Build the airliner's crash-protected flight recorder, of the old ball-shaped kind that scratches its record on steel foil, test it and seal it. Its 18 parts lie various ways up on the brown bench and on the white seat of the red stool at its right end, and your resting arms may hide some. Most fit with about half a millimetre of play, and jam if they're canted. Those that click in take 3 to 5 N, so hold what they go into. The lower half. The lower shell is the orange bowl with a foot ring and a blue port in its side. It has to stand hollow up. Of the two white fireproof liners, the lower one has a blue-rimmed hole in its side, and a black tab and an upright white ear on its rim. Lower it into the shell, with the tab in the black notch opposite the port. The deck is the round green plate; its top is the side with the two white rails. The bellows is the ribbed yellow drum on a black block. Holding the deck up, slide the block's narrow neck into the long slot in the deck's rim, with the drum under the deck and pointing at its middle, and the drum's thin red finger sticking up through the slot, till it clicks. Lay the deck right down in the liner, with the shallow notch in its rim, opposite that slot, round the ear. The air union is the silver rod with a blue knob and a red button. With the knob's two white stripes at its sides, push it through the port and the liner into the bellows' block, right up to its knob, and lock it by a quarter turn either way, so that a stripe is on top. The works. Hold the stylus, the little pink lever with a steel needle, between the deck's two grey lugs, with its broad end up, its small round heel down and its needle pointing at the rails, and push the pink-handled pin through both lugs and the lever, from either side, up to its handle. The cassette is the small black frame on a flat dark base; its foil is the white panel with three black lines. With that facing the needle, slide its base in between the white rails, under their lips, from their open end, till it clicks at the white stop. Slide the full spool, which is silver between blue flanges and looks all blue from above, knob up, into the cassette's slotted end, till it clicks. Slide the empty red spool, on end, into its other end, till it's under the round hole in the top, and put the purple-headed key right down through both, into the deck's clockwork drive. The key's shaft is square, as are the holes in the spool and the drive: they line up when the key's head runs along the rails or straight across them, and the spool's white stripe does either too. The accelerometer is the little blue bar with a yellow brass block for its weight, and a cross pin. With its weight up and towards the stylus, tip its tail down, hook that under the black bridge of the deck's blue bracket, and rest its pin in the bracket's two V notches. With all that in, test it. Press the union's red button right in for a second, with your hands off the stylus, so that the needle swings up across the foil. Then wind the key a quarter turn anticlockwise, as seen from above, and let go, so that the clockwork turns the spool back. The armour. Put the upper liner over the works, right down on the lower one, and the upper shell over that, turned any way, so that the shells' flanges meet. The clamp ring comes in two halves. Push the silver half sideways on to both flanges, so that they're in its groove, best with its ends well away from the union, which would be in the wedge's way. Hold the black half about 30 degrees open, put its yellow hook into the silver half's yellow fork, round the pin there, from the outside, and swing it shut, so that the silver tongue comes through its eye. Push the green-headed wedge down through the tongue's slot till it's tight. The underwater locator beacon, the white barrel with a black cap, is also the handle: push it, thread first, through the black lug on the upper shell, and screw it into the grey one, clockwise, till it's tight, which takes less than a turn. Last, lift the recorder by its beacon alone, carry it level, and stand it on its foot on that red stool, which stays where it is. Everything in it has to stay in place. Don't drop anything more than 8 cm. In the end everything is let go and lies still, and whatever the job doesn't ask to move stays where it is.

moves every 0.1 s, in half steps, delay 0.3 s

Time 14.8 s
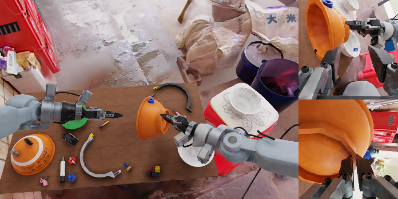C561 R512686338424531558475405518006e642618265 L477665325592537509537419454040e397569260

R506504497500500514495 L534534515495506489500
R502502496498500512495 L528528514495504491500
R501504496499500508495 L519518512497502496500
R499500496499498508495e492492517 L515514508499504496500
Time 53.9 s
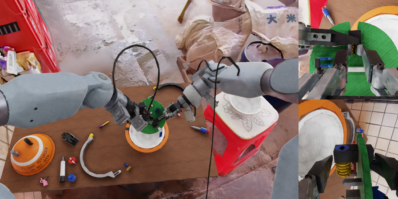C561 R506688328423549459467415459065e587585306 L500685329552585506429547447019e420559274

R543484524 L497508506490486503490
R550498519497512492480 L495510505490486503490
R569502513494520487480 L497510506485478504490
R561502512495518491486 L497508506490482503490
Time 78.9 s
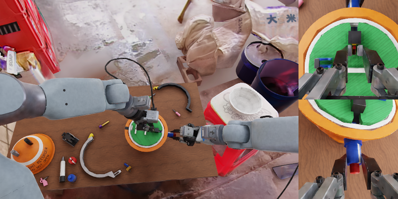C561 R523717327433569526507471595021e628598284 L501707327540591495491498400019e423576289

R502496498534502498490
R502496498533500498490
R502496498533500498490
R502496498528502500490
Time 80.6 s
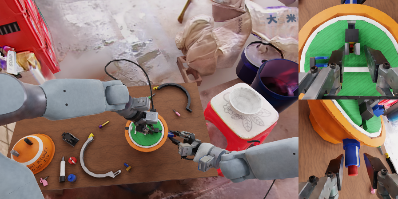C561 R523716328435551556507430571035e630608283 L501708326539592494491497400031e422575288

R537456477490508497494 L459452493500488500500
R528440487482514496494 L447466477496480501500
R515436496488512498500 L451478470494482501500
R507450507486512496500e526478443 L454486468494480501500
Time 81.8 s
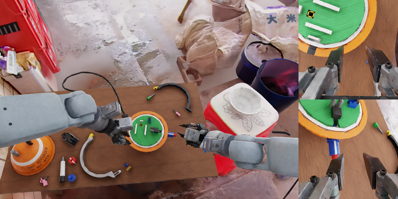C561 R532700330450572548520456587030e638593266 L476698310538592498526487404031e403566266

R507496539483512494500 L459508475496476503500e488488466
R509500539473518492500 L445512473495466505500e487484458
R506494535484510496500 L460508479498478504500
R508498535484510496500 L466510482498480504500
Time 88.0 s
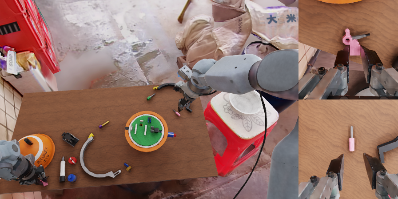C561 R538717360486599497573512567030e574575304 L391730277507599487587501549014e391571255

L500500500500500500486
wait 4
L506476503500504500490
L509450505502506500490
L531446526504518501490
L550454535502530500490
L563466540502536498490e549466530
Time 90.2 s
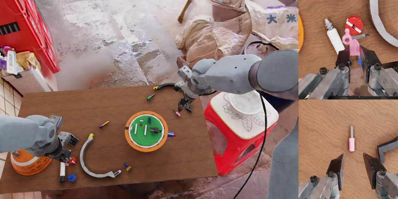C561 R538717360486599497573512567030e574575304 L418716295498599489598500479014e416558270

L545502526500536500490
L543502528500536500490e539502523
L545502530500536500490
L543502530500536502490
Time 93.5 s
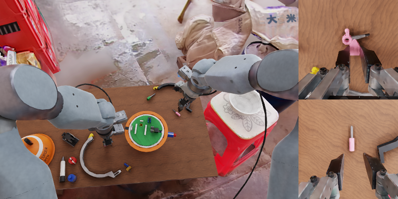C561 R538717360486599497573512567030e574575304 L448729317486599494543501410014e437573293

L500500498500500500513
L500500500500500500505
hold
hold
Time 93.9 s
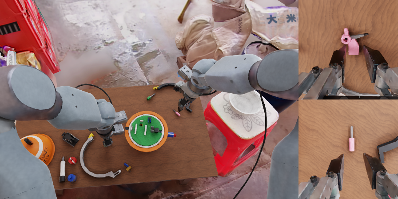C561 R538717360486599497573512567030e574575304 L448730318486599495543501410028e436573292

hold
L500496498503500492500
L498492498508500483500
L492488497511500475500
L490484497514500472500
L489484494514500468500
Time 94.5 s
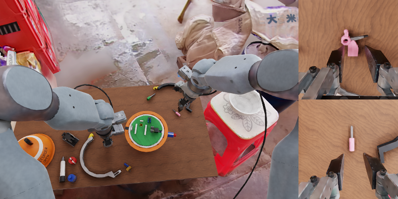C561 R538717360486599497573512567030e574575304 L449729318492600497543501410029e430573290

L491484493514500468500
L487488490514498468500
L489492493514500468500
L483498490514498468500
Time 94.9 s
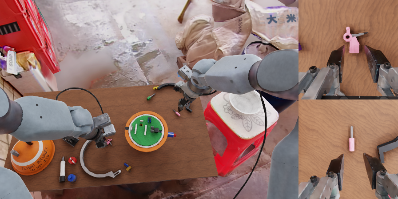C561 R538717360486599497573512567030e574575304 L448727317516598508542501409029e414572280

L483498494514498468500
L480498495514498468500
L482500498514500470500
L485504494506500483500
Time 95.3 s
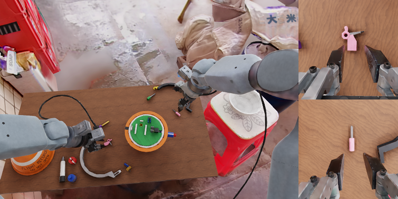C561 R538717360486599497573512567030e574575304 L446726316540590519542500409029e398577270

L484502496508498483500
L490496499513500475500
L485506494506498485500
L486506498506500489500
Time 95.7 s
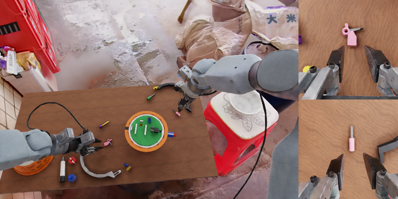C561 R538717360486599497573512567030e574575304 L445725316556579526541501409029e389584262

L494498499508502485500
L490504499503498490500
L494504501e490512487
Le493506489
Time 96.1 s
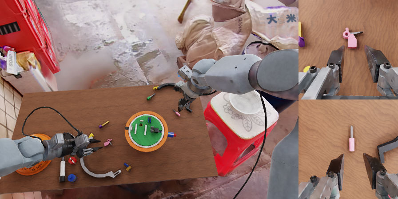C561 R538717360486599497573512567030e574575304 L443726315565570530541501409029e384590258

hold
hold
hold
hold
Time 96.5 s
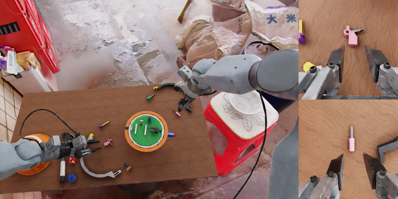C561 R538717360486599497573512567030e574575305 L443726315566569531542500409029e382593257

R496522499500502500492 L507508505500504500500
R494538497500504500492 L513514510500508500500
R493542493500504500495 L515514512500508500500
R492532497 L511512509e492522497
R492528499 L509510507e487522488
R494524499 L509506507
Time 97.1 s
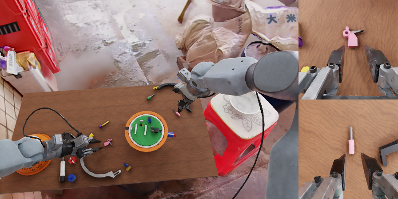C561 R537722359486599498574512566022e574578306 L444729316567569528538500407029e383595259

R496520499 L509506505
R496512499e509514505 L503504504
R496510499e512514504 L503504504
R498512500 L505504505e493512491
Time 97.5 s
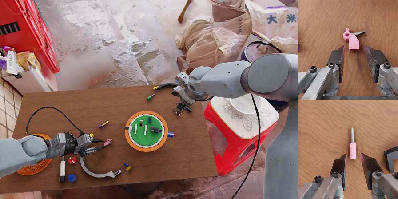C561 R537727359486599498574512566022e573581308 L446730317567569527537500407029e382598259

R504514501 L507504505e491514489
R504514501 L507504505
R502512500 L507504505
R502506500 L504504502
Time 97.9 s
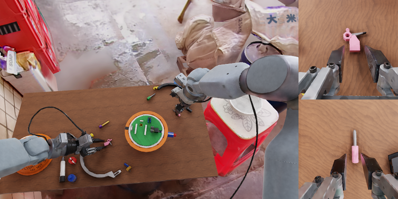C561 R535729359486599498574512566022e573584309 L447731318567569527538500407029e382599259

hold
R502500502500502500477 L500500502502500500470
R502502502500502500477 L500498502502500500470
R500502500500502500488 L500498502500500500481
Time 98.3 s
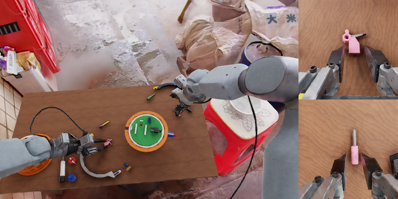C561 R536731359486599498574512566022e573585309 L448732318567569527537500407029e382600259

R502502498500502500491 L500500502500500500486
R502500498498500500492 L500500502500500500486
R500500498498500500491 L500498502500500500486
hold
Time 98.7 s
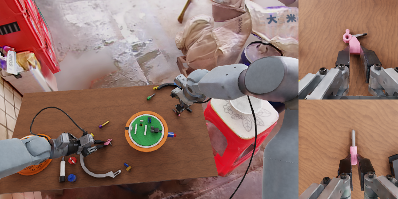C561 R536731360486599498575511565009e573585309 L448732318567569527537500407014e382600259

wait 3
R498474498500498500492 L502472500502500502490
R498446498500496500492 L504446501504502502490
R488416496502482500491 L524416503511510507490
R481406493502470498491 L534404504518514514490
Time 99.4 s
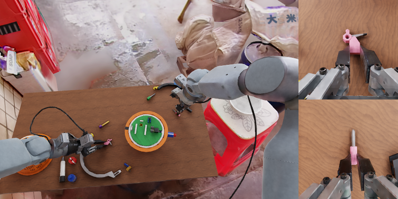C561 R536730359487599497575512565009e573582308 L447731318566570527538501407014e381598257

R473408490502464498491 L547392508524516515490
R469414488502460498491 L550396504526518517490
R471424488502462500491 L550406502526520519490e525424475
R473432490502462500492 L548414502525522521490e530424484
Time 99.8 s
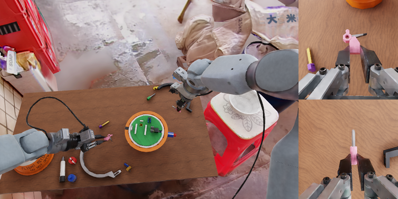C561 R533712358488599495561511578009e573573303 L452713320562573530529515405014e382587250

R477448491502460498492 L540434499523522521490
R477458491502460500492e500484488 L538446501523520521490
R481474491502462500492e509496495 L532462500521520523490
R480482495502464502492 L534470500522522521490
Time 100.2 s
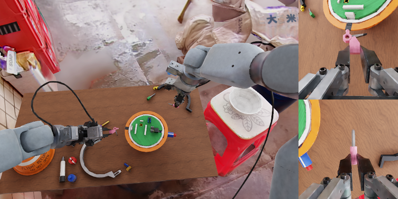C561 R529699355490599493536510593009e571565299 L460696321555576535511535407014e386573245

R484490496500462502492 L528482502522522521490
R486494496500462500492e513514508 L526490499521522523490
R485498494502462500492e523520511 L526496499521522523490
R481498493499464504492 L526498499519522523490
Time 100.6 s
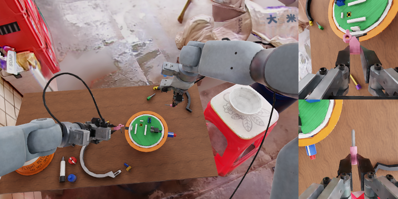C561 R526696353492599491509510599009e571565298 L465691323548578540490550414014e391565245

R485498494499462504492 L525502497517522524490
R486498496500462502492e515520510 L525502497517522524490
R485500492500462500492e521524513 L525502497517522524490
R481498491499464504492 L525502497517524524490
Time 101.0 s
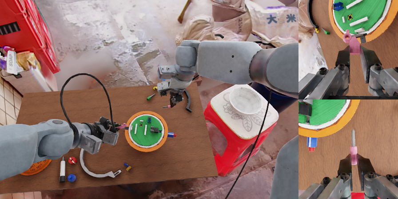C561 R524696353494599490481509598009e573567300 L468689325539580545467558426014e398560250

R485498492499462504492 L527502495517524524490
R489498494499462504492e511520511 L525502497515522524490
R487498494498462502492e514526514 L527504495515522526490
R483498494498464504492 L525502497515524526490e570474533
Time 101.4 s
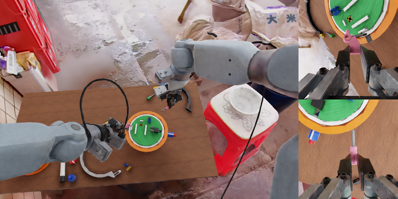C561 R521696351496599489454508588009e575571302 L472689326532580551445559441014e408554256

R484498496499462506492 L527504495513524526490
R487498494499462504492 L522502499515522526490
R485498492500462502492e509526511 L527502497513524528490
R481500490500462502492e510530513 L525504495513522528490
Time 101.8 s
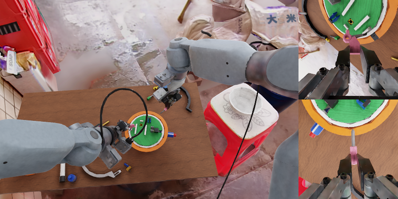C561 R519696350497599487431507572009e576575304 L476688328524580555426552457014e421549262

R475500487497464508492 L530502500513522528490e557496526
R479498489497462506492 L533506496511524528490e551502527
R479498491498462504492 L540502501511524528490
R471498488498462504492e496526512 L540502501511522528490
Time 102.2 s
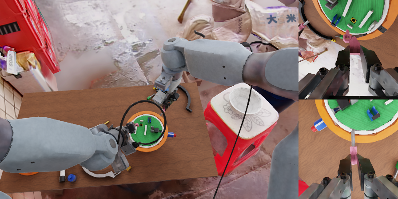C561 R516696348498599485413506549009e576579306 L480687329516578560411538475014e436546267

R474500487499464504492e502532512 L548500506511522528490e562506522
R470502484497466508492 L548500506510522530490e553512523
R484514486498476504492 L548500504509520523490
R491524491500488500492 L538502503506516519490
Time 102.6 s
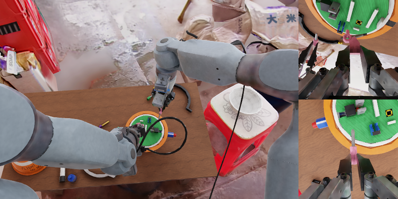C561 R511696346500599484403503524009e575582308 L487686330509576564402518492014e450546271

R492524487500492500492e511534509 L526502503504510515490e494524528
R495518489e517536510 L522502501503506508490e485522526
R495508491 L516510498500504502490
L510514499500504502490
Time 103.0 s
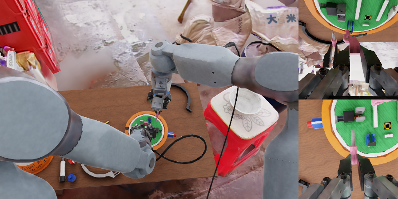C561 R509700344500599484401502512009e575587310 L495686331505573568400502504014e456548275

L506514501
L504514501501502504490e474532531
Re512512502 L506514501e467536534
Re512514502 L509518495498502500490
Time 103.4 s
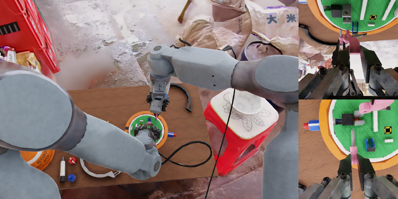C561 R508701343499599483401501511009e577590311 L497687331505573568400500506014e455552279

L506510499
L502506500e482518514
Le480516512
L502504496
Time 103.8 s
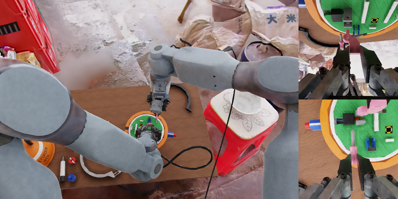C561 R508701343500599483401502511009e577591311 L498689331504573568400498508014e452556283

hold
hold
hold
hold
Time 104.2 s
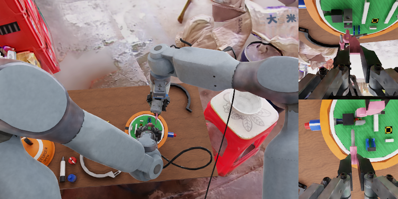C561 R508701343500599483401502511009e578592311 L498690332504573568400498508014e450558285

R494506499 L498514500
R488512498 L496526501
R490508499 L496520501e481536526
R486508498500496500492 L498518500e470540528
R484508498 L500522498
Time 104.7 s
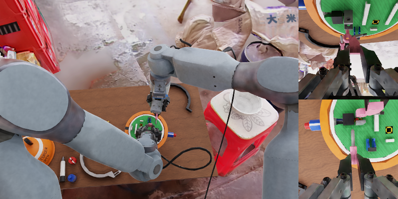C561 R508702343500599483401502512009e577592311 L498692332505573568400499508014e450560286

R484508496 L500518498
R488506496e499512504 L500514502e477536521
R488504496e501514504 L500514500e469544524
R491504495 L501516496
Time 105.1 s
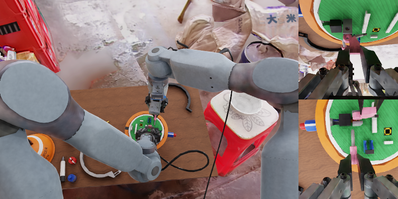C561 R506703342500598483401502510009e576594312 L498695332504573568400499508014e446566290

R495502495 L502508498
R497502494 Le472530513
R497500492 Le462538513
R497500492
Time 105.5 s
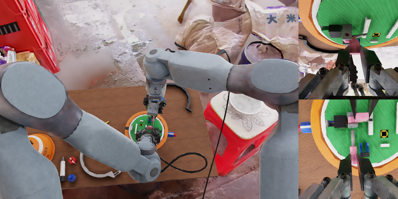C561 R505704342500599483401502510009e576595312 L498698332504573568400499508014e442572293

R499498496
Le491514505
Le487514504
hold
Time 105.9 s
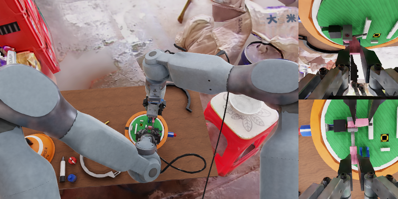C561 R505704340500598483401502510009e576595312 L498698331504573568400498508014e438575294

hold
hold
R498500498
R499500496
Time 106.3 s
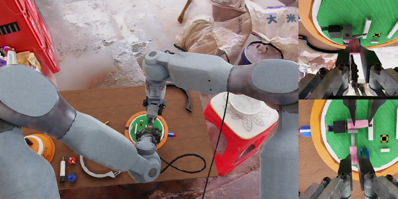C561 R504704340500599483401502510009e576595312 L498698332504573568400498508014e438576295

R501500494 Le471532506
R501500494 Le461542509
R501500494
R499500494
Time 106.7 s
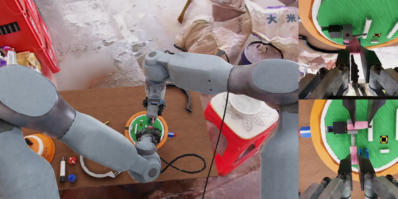C561 R504704340500599483401502510009e576595312 L497697332504573569400498509014e436577295

R499500496 Le473532505
Le471534504
hold
hold
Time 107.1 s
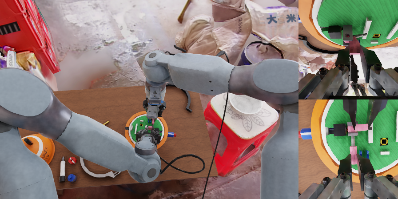C561 R504704339500599483401502510009e577595312 L498698332504573568400498508014e433581296

hold
hold
hold
hold
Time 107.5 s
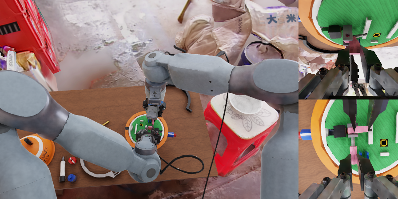C561 R504704338500599483401502510009e577595312 L498698332504573568400498508014e430584296

hold
hold
hold
R499500496
